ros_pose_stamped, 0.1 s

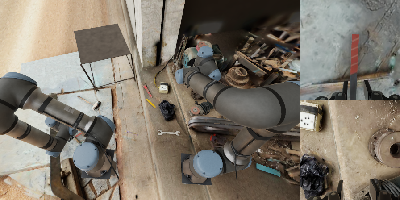R 518 -277 190, 0 0 -100, 12 -99 0, 45. L 223 604 -144, 0 -1 -100, -73 -68 0, 27. Camera -121 -10 1073, 50 1 -87, 5 -100 2
right_pose: {position: {x: 0.5184, y: -0.2770, z: 0.1900}, orientation: {x: -0.998, y: -0.060, z: 0.002, w: 0.001}}
right_gripper: {position: 0.0446}
left_pose: {position: {x: 0.2226, y: 0.6041, z: -0.1444}, orientation: {x: 0.916, y: -0.401, z: 0.002, w: 0.004}}
left_gripper: {position: 0.0275}

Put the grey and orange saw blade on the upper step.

right_pose: {position: {x: 0.5185, y: -0.2769, z: 0.1900}, orientation: {x: -0.998, y: -0.060, z: 0.002, w: 0.001}}
right_gripper: {position: 0.0442}
left_pose: {position: {x: 0.2274, y: 0.6005, z: -0.1555}, orientation: {x: 0.911, y: -0.413, z: 0.002, w: 0.004}}
left_gripper: {position: 0.0280}
